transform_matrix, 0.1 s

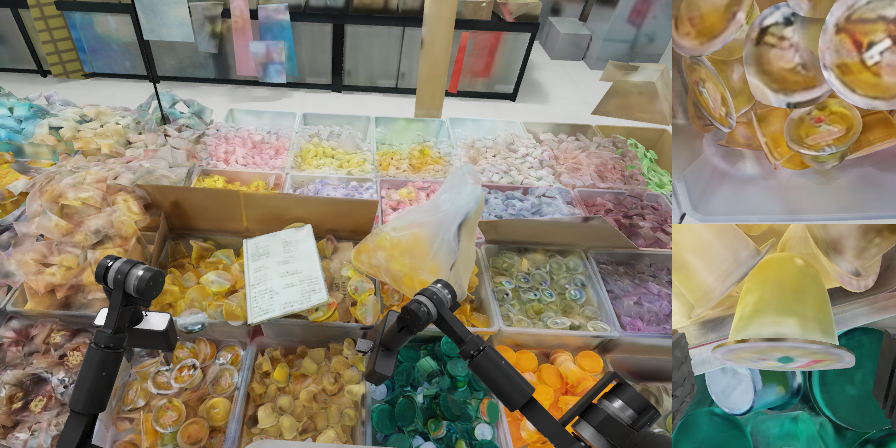R 542 -60 45, 21 20 -96, 96 -25 16, 60. L 483 430 114, 0 1 -100, -3 -100 -1, 80. Camera -20 24 1006, 73 2 -68, 5 -100 3
right matrix: 0.204 0.956 0.213 0.542 0.947 -0.248 0.204 -0.060 0.247 0.160 -0.956 0.045; gripper: 0.060
left matrix: 1.000 -0.027 -0.004 0.483 -0.027 -1.000 0.014 0.430 -0.004 -0.014 -1.000 0.114; gripper: 0.080

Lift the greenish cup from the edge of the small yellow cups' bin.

right matrix: 0.204 0.956 0.211 0.544 0.948 -0.247 0.203 -0.058 0.246 0.158 -0.956 0.034; gripper: 0.058
